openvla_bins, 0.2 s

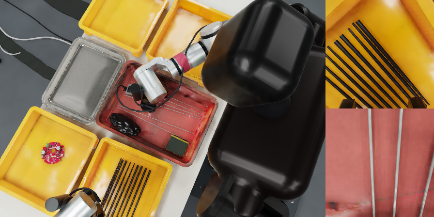R -44 -28 1112, 0 23 97, 33 -92 22, 35. L -233 331 898, 0 22 97, -52 -83 19, 44. Camera 1104, 0 -22 -97

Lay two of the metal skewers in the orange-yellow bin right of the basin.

128 128 134 128 128 128 196 128 128 128 128 128 128 255
